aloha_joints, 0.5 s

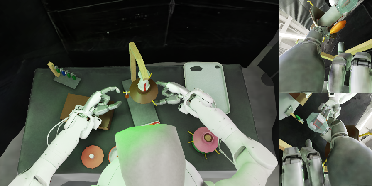R joints 46 -43 30 80 -75 6 23, 464 -45 169, -18 92 -34, -98 -19 0, 61, tips -55 -60 201, -53 -132 200, -26 -78 97, -6 -80 91, 13 -86 81. L joints 20 -51 49 96 -65 -8 23, 444 115 212, 12 -99 -11, 99 12 0, 40, tips -48 73 196, -47 122 197, -25 79 97, -4 81 92, 15 86 82. Camera 48 38 1169, 40 -2 -92, -3 -100 0
[0.355, -0.886, 0.864, 1.672, -1.133, -0.146, 0.395, 0.42, -0.048, 0.073, 0.196, -0.047, 0.122, 0.197, -0.025, 0.079, 0.097, -0.004, 0.081, 0.092, 0.015, 0.086, 0.082, 0.796, -0.758, 0.525, 1.401, -1.309, 0.113, 0.406, 0.64, -0.055, -0.060, 0.201, -0.053, -0.132, 0.200, -0.026, -0.078, 0.097, -0.006, -0.080, 0.091, 0.013, -0.086, 0.081]

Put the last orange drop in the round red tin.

[0.406, -0.782, 0.814, 1.650, -1.196, -0.181, 0.334, 0.43, -0.048, 0.073, 0.196, -0.047, 0.121, 0.197, -0.025, 0.079, 0.097, -0.004, 0.081, 0.092, 0.015, 0.086, 0.082, 0.796, -0.758, 0.525, 1.401, -1.309, 0.113, 0.406, 0.66, -0.055, -0.061, 0.201, -0.053, -0.132, 0.200, -0.026, -0.077, 0.097, -0.006, -0.080, 0.091, 0.013, -0.087, 0.081]
